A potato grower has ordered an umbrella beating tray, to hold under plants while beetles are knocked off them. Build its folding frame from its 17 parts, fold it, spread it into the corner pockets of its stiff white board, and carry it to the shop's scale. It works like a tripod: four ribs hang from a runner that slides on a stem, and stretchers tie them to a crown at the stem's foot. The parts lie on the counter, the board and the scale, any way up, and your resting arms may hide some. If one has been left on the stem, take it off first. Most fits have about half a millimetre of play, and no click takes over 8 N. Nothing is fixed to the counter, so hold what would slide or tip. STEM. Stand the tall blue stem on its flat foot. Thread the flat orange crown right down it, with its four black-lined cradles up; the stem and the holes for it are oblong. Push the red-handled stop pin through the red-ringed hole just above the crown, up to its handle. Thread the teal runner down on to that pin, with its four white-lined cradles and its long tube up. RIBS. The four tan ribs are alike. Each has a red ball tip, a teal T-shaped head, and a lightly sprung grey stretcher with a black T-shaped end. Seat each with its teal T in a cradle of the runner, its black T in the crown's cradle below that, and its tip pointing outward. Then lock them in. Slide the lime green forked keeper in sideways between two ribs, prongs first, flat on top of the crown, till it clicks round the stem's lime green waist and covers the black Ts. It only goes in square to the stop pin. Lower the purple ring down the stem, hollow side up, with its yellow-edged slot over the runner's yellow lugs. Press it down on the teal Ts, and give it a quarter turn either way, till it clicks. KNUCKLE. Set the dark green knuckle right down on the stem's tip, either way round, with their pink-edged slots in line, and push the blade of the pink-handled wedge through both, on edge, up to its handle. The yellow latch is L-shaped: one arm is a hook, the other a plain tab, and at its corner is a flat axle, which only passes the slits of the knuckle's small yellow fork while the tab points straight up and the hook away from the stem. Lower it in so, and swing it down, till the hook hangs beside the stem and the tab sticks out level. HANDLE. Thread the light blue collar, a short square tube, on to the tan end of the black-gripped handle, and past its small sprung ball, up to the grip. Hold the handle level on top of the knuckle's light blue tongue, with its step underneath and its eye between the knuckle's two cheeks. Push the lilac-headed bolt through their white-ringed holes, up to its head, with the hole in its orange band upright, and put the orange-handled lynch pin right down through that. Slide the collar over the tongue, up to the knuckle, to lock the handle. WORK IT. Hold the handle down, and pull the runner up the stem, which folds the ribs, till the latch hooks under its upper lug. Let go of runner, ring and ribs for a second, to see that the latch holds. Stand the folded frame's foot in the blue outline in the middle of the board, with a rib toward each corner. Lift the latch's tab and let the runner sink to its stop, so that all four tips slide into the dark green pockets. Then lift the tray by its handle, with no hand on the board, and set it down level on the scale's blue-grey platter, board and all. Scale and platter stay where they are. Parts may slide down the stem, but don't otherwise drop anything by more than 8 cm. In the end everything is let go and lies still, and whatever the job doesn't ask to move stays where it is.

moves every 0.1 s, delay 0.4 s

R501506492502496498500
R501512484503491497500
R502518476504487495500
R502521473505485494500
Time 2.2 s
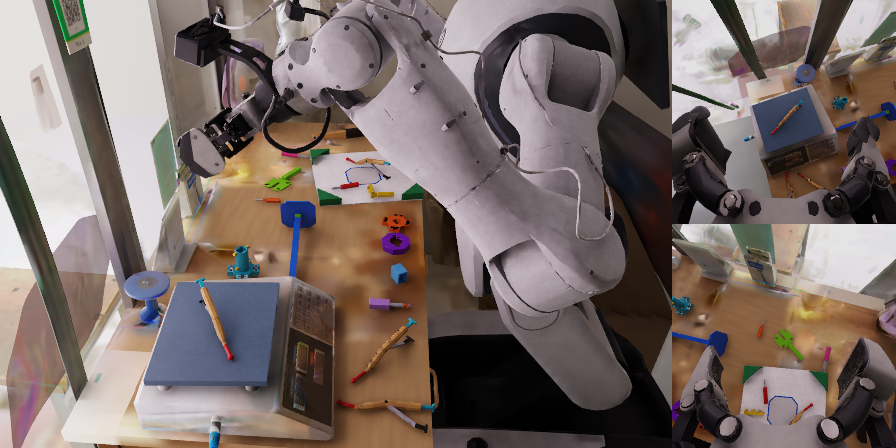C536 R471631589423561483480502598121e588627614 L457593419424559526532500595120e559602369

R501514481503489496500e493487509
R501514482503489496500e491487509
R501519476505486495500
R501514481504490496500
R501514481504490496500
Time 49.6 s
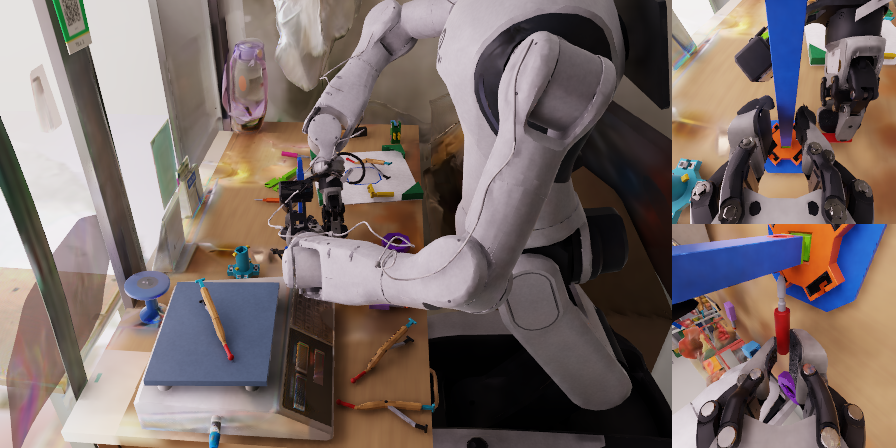C536 R500703509510571430490571570012e534610602 L482687511486526596599500514017e547637405

hold
L500501500
hold
hold
hold
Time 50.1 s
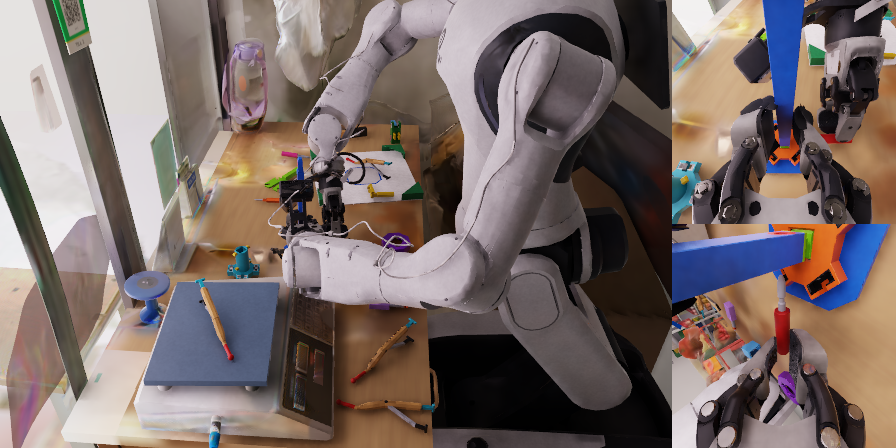C536 R500703509510571430490571570012e534610602 L482687511486526596599501514015e546637405

hold
R498500500499502501490
R497501499499504501490
R497501500
R495500500
R495500500
R495500500
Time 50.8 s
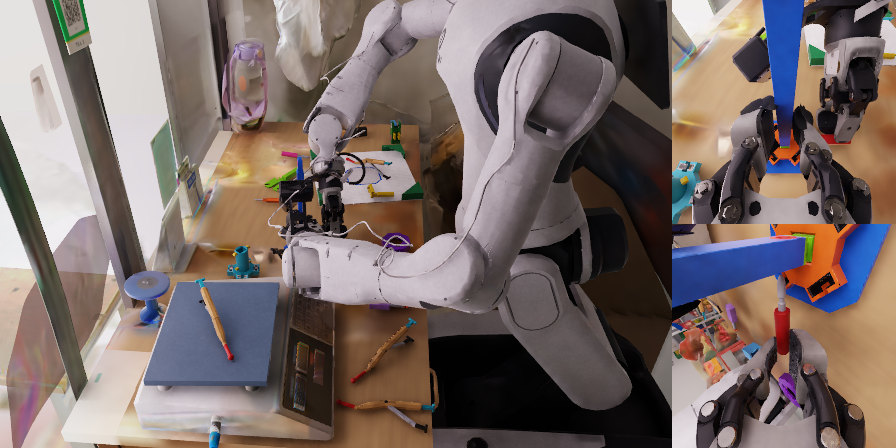C536 R500703509508570429491571570012e534610602 L482687511486525596599501514015e546636405

R494500500
R495500500
R497500500
R497500500
R497500500
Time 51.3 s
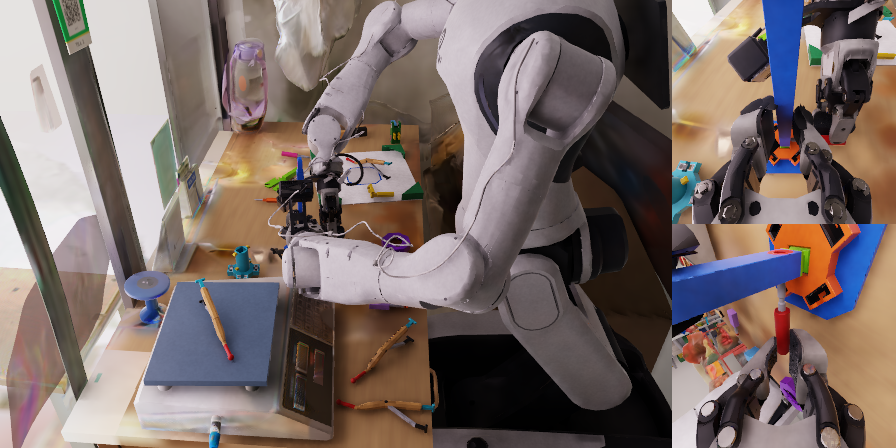C536 R498703509507570429492571570012e534611601 L482687511486525596599501514015e546636405

R497499500
R497499501
R497500500
R497500500
R498499500
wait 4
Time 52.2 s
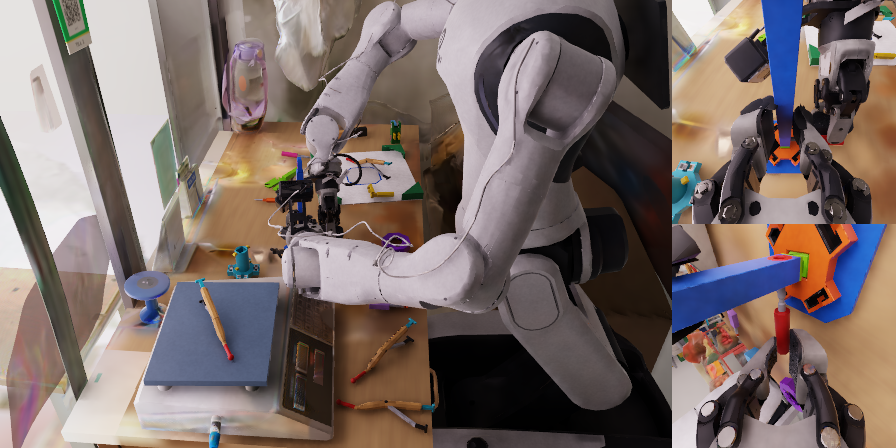C536 R497703509508570429492571570012e534611601 L482687511486525596599501514015e546636405

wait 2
R496500500
R493500500
R495500500
R494500500
R494500500
R493500500
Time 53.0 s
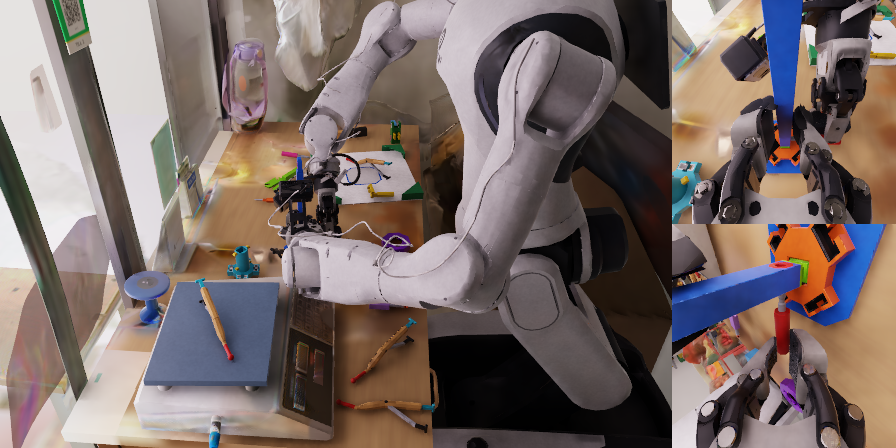C536 R496703508507570429492571570012e533611600 L482687511486525596599501514015e546636405

R494500500
R493500500
R493500500
R496500500
R498500500
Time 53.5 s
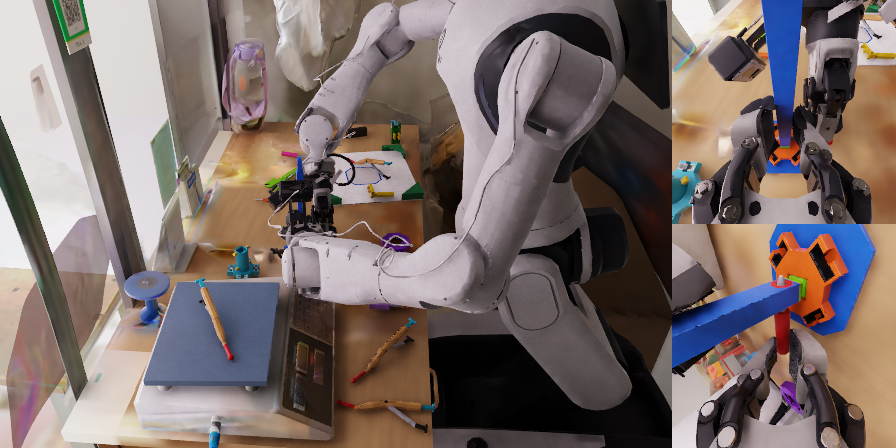C536 R493703508507570429492571570012e532611599 L482687511486525596599501514015e546636405

R498500500
R498500500
R498500500
R498500500
R498500500
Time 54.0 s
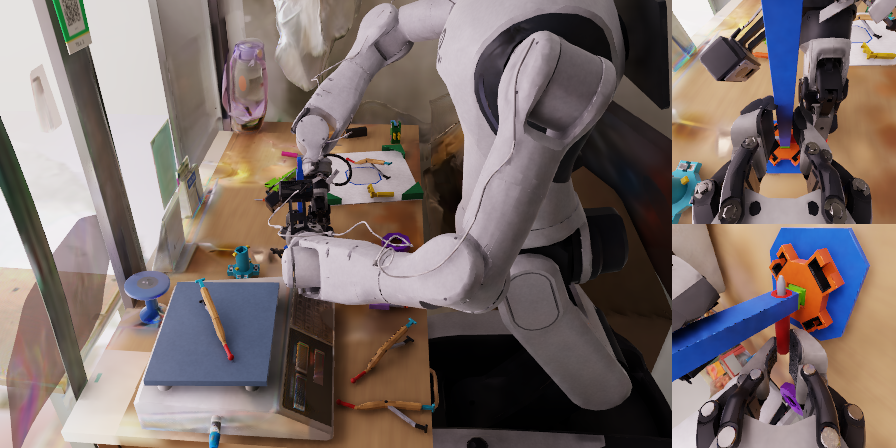C536 R492703508508570429492571570012e531611598 L482687511486525596599501514015e546636405

R498500500
R498500500
R498500500
R498500500
R498500500
R498500500
R498500500
R498500500499500500514
R498500500499500500509
R498500500500500500505
R502501500
R502501501
R502501501
R501496506 L500500500500500500516
R500490511 L500500500500500500516
R497484517 L501498495500500500513
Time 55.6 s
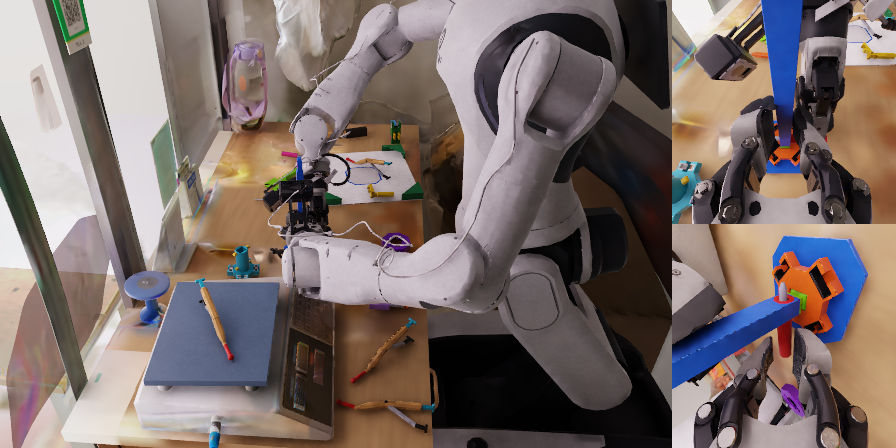C536 R491703508508570429492572569020e531611598 L482687511486525596599501514015e546636404

R497482518 L500494490
R497483516 L499494489
R498490509 L498495493
R499496503 L499495492
L500493490
L499494489e499492489
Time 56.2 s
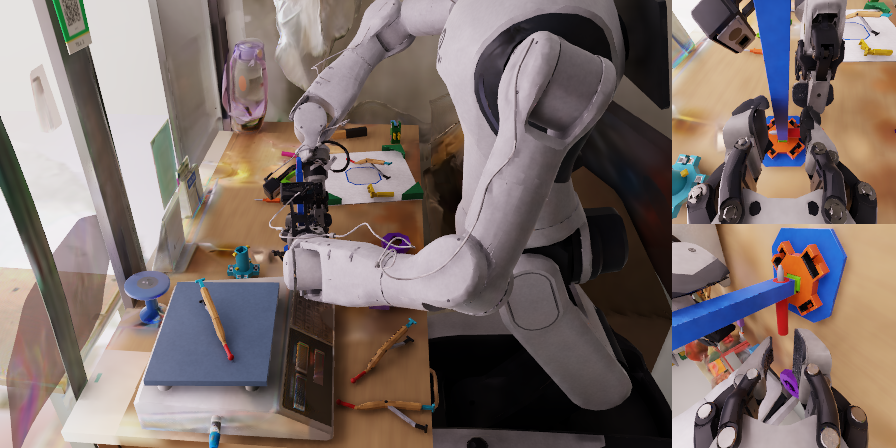C536 R491697515508570429492571569020e533607602 L483687509487527596599501514029e546636403

L499494491e497492490
L499495493
L499494494
L499495494
L499495494
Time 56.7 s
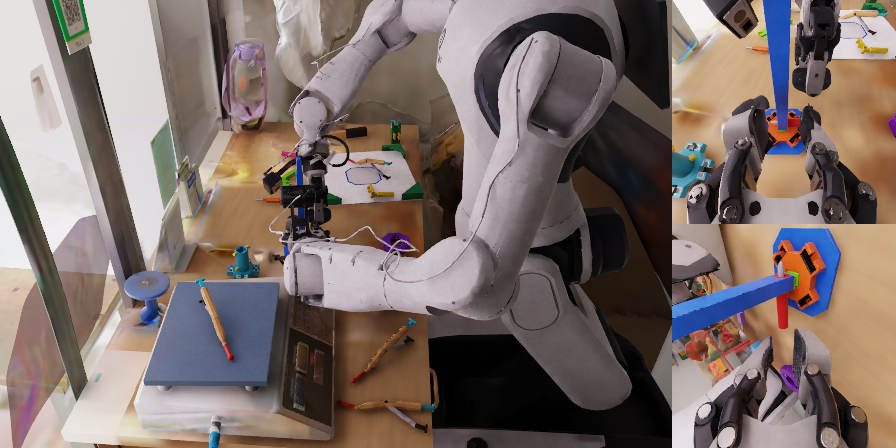C536 R491696516508570429492571570020e534606604 L483686504486526596599500514029e547634399

L499495495
L498495497
L498496499
L498496500
L498496500
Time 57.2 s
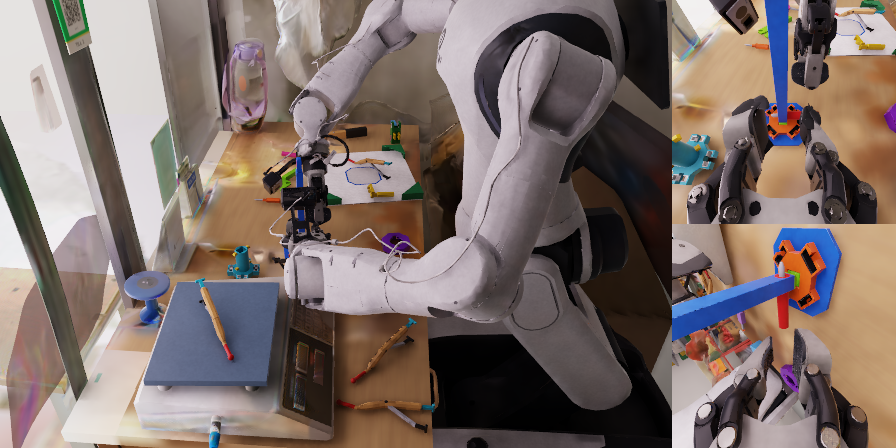C536 R491696516508570429492572569020e534606604 L484685501487527595599501514029e547632396

L499497500
L499499500
hold
hold
hold
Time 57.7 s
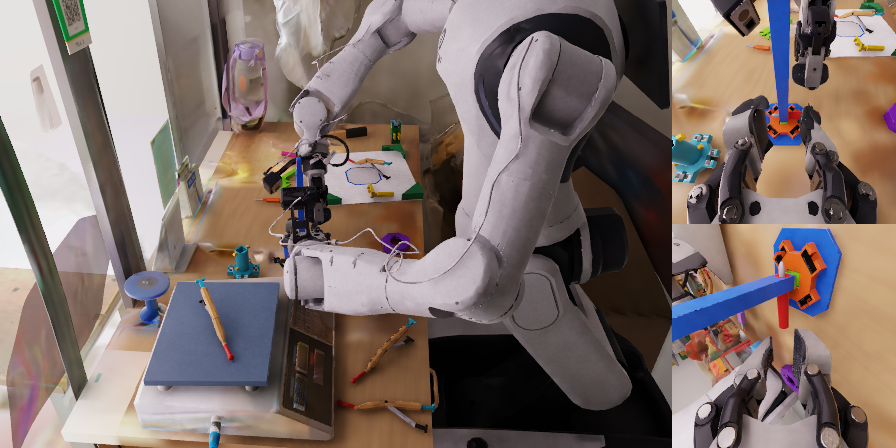C536 R491696516508570429492572569020e534606604 L483685500486526596599501514029e548632395

hold
R500488508 L503491496502496501500
R501476516500499501500 L506482493504492501500
R499463526501499503500 L513475489505489501500
R500455531502498504500 L516469487506487501500
R498451533502497505509 L519466486506487501500
R498451533502497506509e527482523 L519466486506487502500
R495451533503495508511e526485519 L518466486506486502500
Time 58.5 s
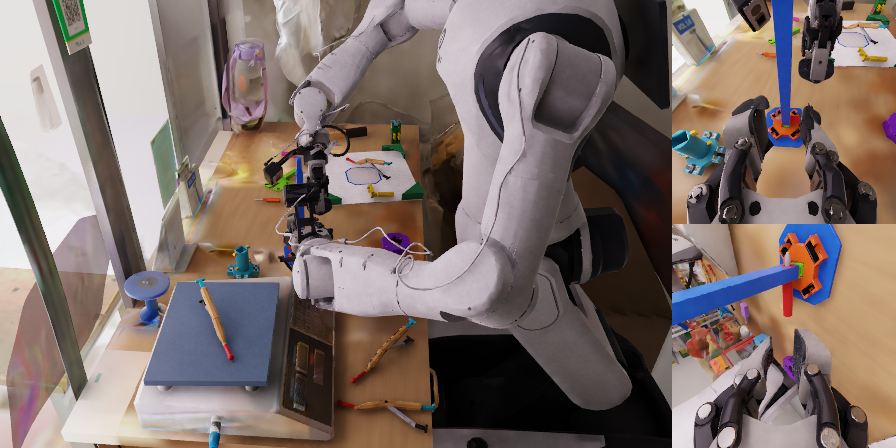C536 R491689521509570429491572569020e537602608 L484679498477522595597502523029e552630391

R493451531504494509506 L518466486506486501500
R488457519505493511509 L513480493504493500500
R484463509505492512506 L508494499
R487472504504492510500
R482479493506493510506
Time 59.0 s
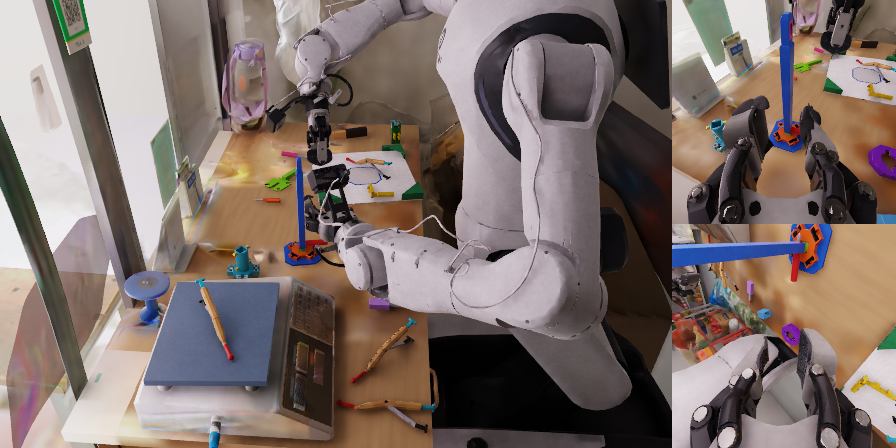C536 R491665537507574433479567571031e548592619 L490662491452510587588502548029e567623380

R478484482508493512506
R484488484506495509500e484499491
R484493482508498507500e482499488
R481498475512500508500
R485497477509499507500
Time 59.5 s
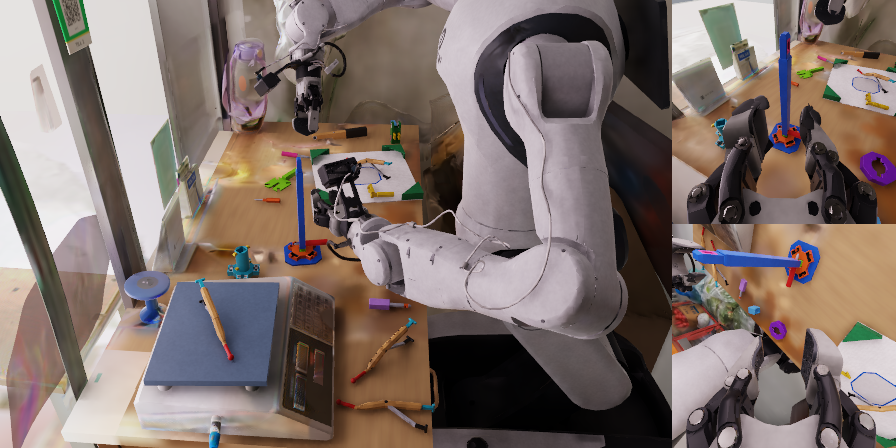C536 R484650539501581441458554573041e548585619 L493658489449508586586500551029e570620377

R486498477506501504500
R481502474507505503500
R480502469508505503500
R487502479506503502500
R487504479505502502500
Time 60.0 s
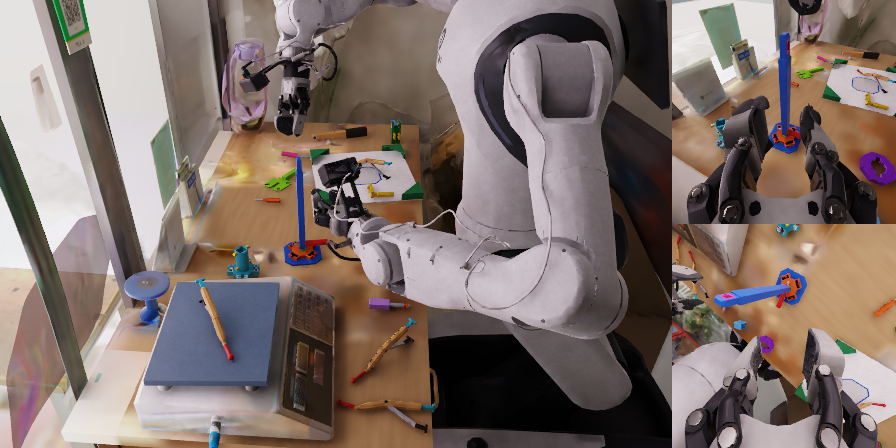C536 R475647529491589454451536579043e537583612 L493658489449508586586500551029e570620377

R482508475506504502500e478505471
R481509469506504502500e476506464
R489507478504503501500
R489509480504503501500
R484513476505504501500
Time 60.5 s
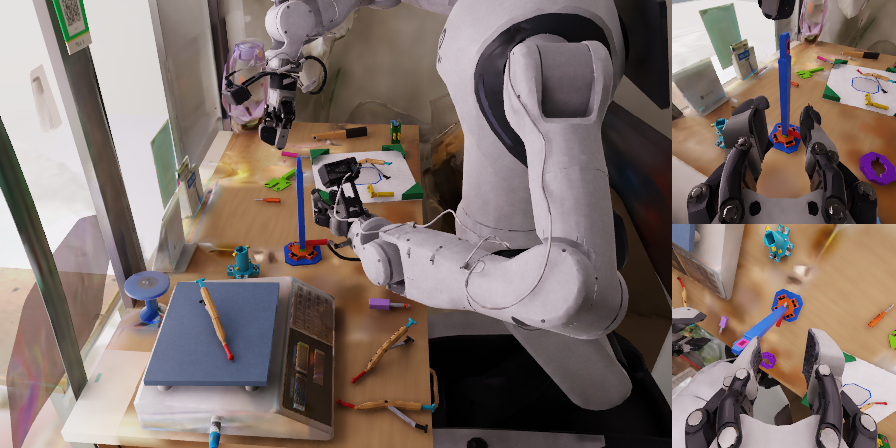C536 R467648517485593466456525586043e526581600 L493658489449508586586500551029e570620377

R483517471506504502500
R489512481505503501500
R491516483504502501500
R487522480505503501500
R488527475505504501500
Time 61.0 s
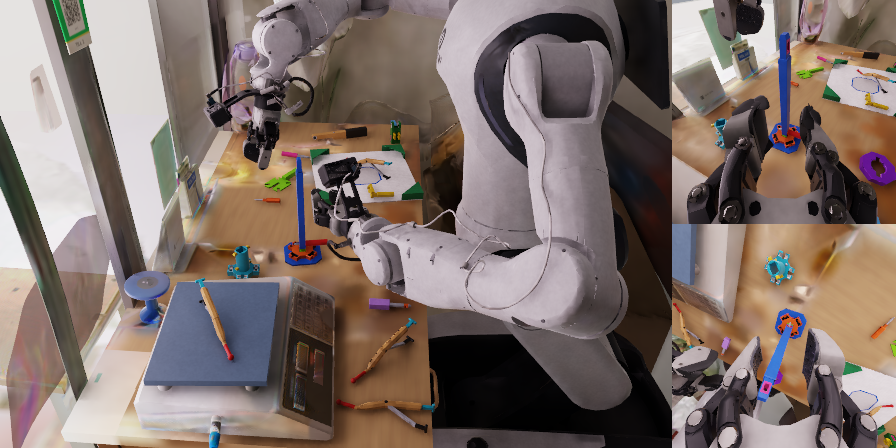C536 R459652504481595475462516591043e517583584 L493658489449508586586500551029e570620377

R491518484504503501500e496513473
R494522489503502501500
R493530488503503501500
R495534487504502501500
R497525491503502500500
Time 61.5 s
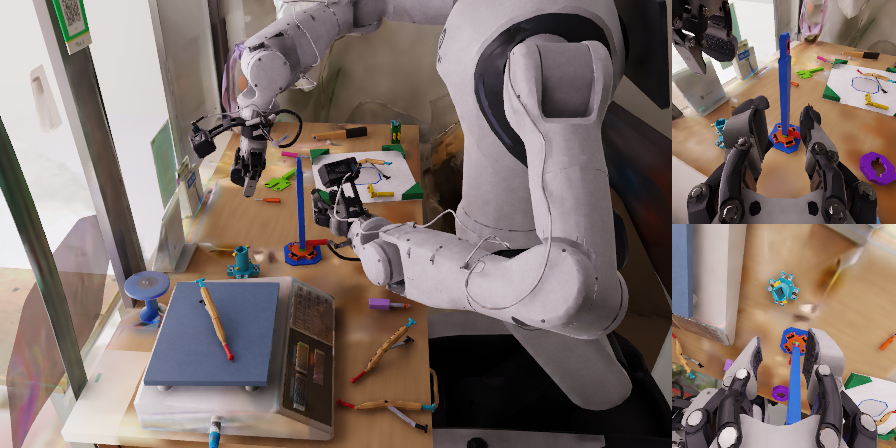C536 R453661494478596484466508594043e513586567 L493658489449508586586500551029e570620377

R498521496
R498521499501501501500
R500521500
R501517500502501500500
R500513500
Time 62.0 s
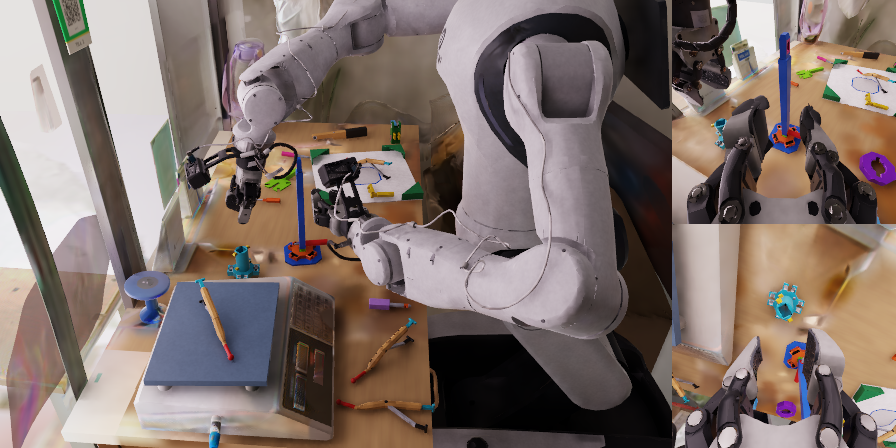C536 R451673489476597489470503595043e513593556 L493658489449508586586500551029e570620377

R499511500
R499510500
R500509500
R500508500
R500508500501500501500
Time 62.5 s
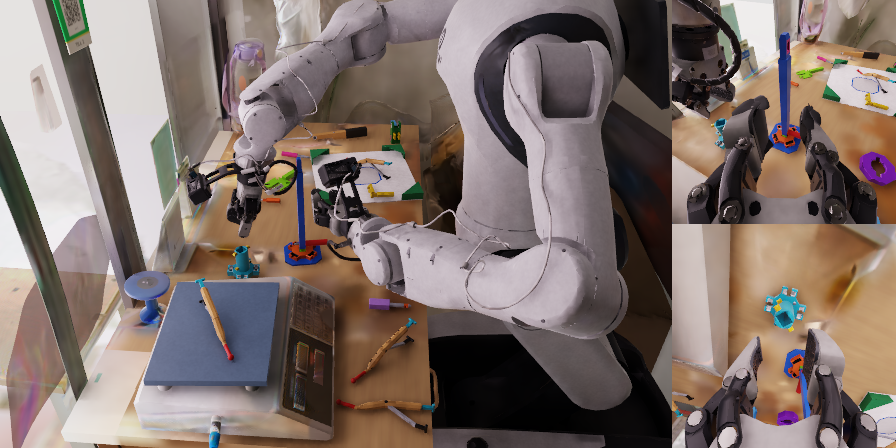C536 R451680488476597491471502596043e513597553 L493658489449508586586500551029e570620377

R499508500
R500505500
R500503501
hold
hold
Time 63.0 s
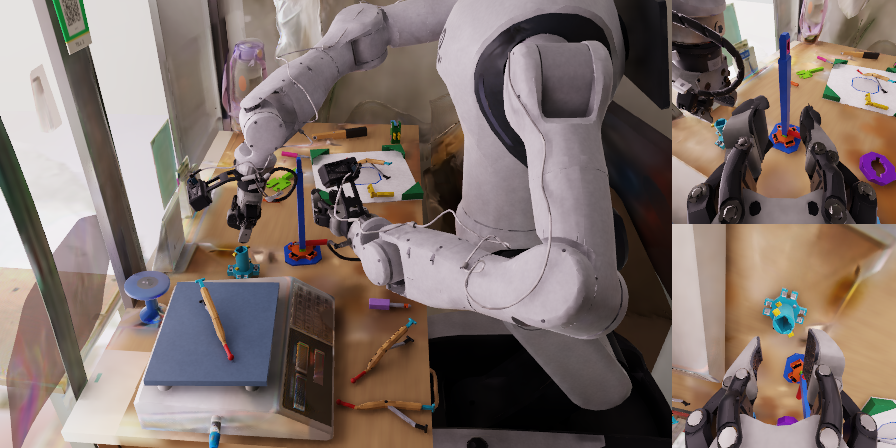C536 R450684488475597491471501596043e514599552 L493658489449508586586500551029e570620377

hold
hold
hold
hold
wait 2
R499510500
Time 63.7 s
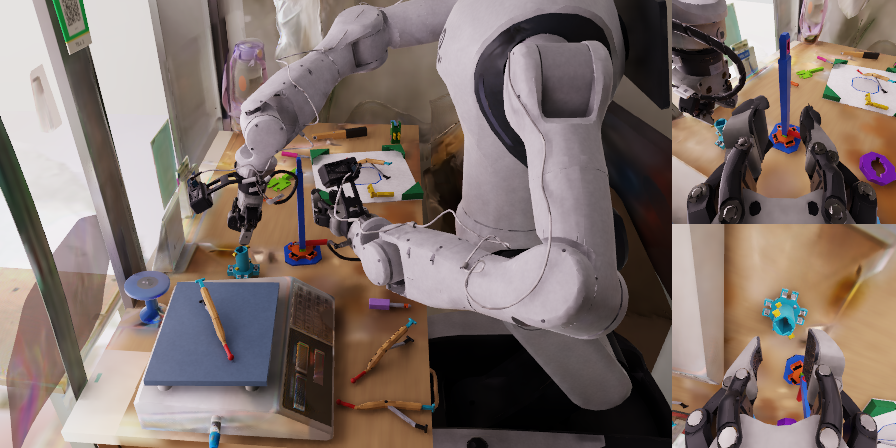C536 R450685488475596492471501596043e514600551 L493658489449508586586500551029e570620377

R498517499
R499519499
R500512499
R500510499
R499509498
R499509499
R499507500
R500506499
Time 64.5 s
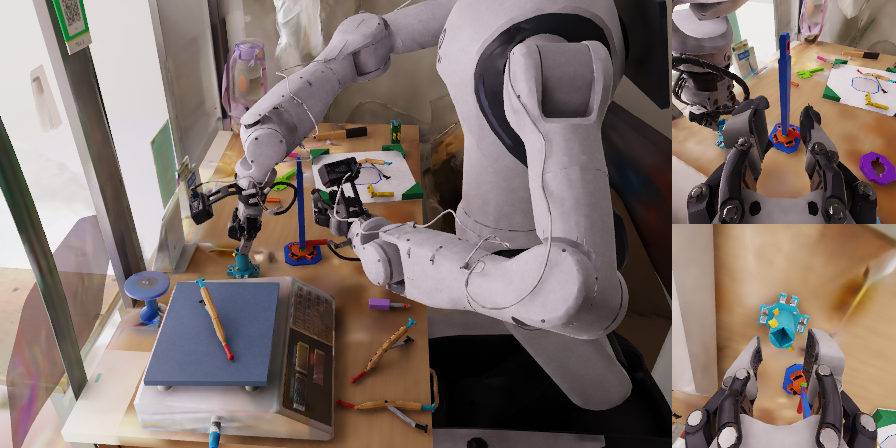C536 R450691488475596492472501596043e515603548 L493658489449508586586500551029e570620377

R500506499
R500506499
R499506499
R499504499
R500501499500500500468
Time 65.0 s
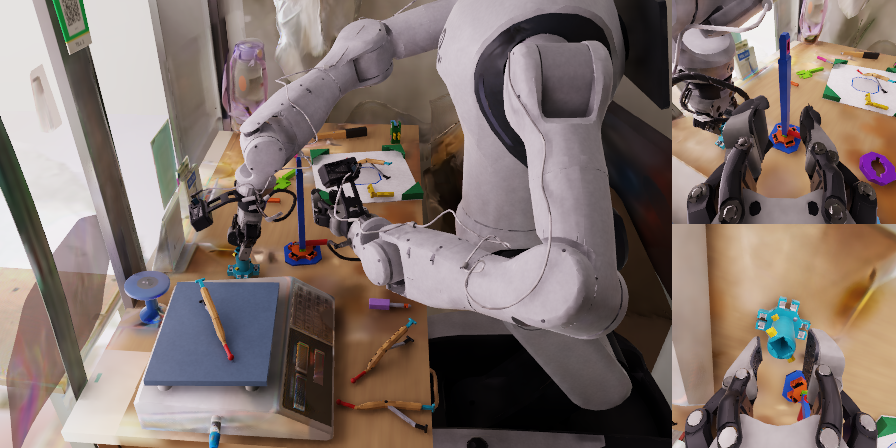C536 R449695488475596492472501596043e516606546 L493658489449508586586500551029e570620377

R500500499500500500468
R500499499500500500480
R500499499500500500483
R500500500500500500483
R500500500500500500483
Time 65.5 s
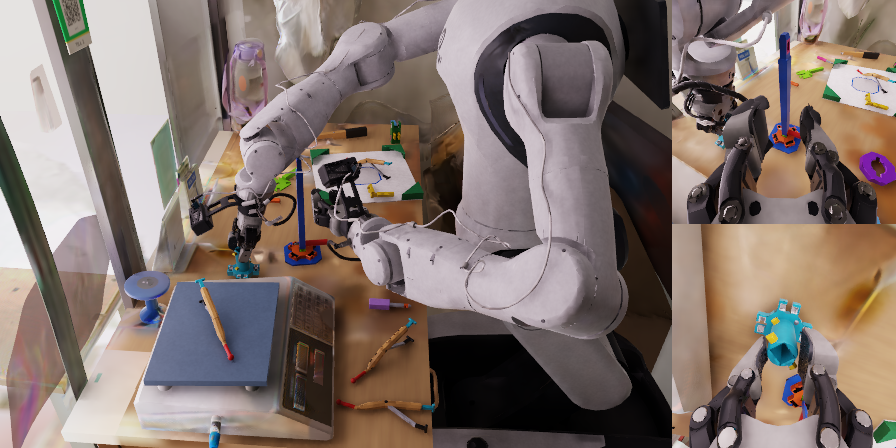C536 R449697488475596492472501596031e517607545 L493658489449508586586500551029e570620377

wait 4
R500494500
R500488500
R500476500
R501467500
R500477499
R499491499
hold
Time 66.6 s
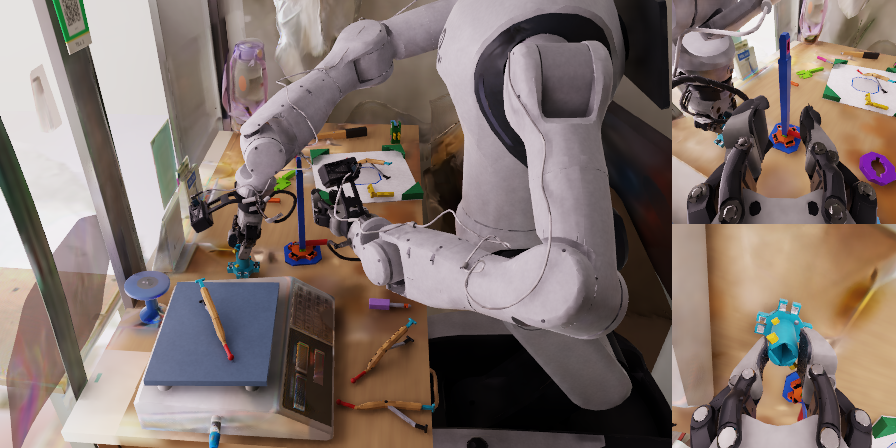C536 R450694488475597493472500596030e516605546 L493658489449508586586500551029e570620377

hold
R502490501500496501490
R503480501499491502490
R502466503500486504490
R504457505501483505490
R506452506501482506490
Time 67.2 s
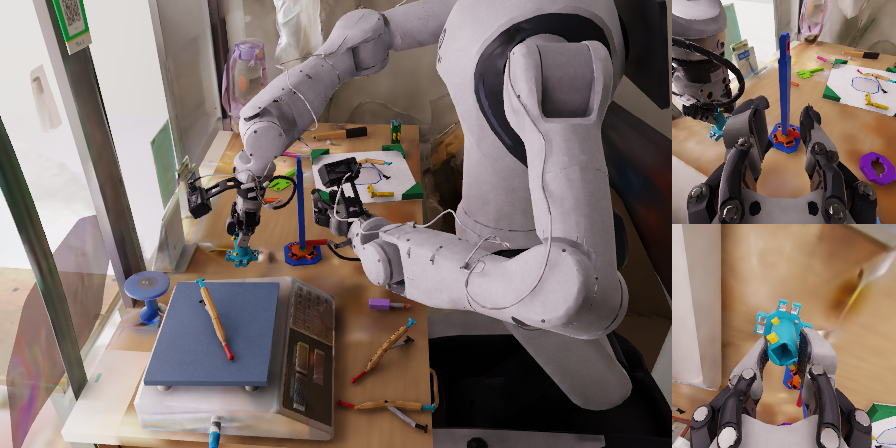C536 R450686488475596492470500596030e514600550 L493658489449508586586500551029e570620377

R508453508502482506490
R511453510503482506490
R513453510504483506490e504476527
R516455512505483505490e506478526
R520455512505483504490
